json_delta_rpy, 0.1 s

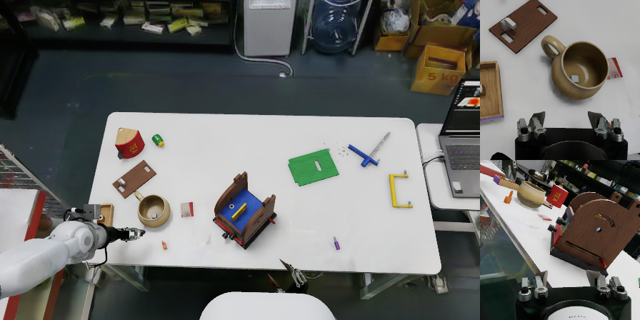R 335 -92 49, 76 58 -31, 65 -59 49, 61. L 436 365 73, 35 -28 -89, -11 -96 26, 68. Camera 48 -13 1338, 46 3 -89, 3 -100 -2

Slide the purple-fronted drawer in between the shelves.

{"right": {"grip": 0.69}, "left": {"position": {"x": 0.8, "y": 14.4, "z": -1.5}, "rotation": {"roll": 1.8, "pitch": -0.1, "yaw": 1.3}}}
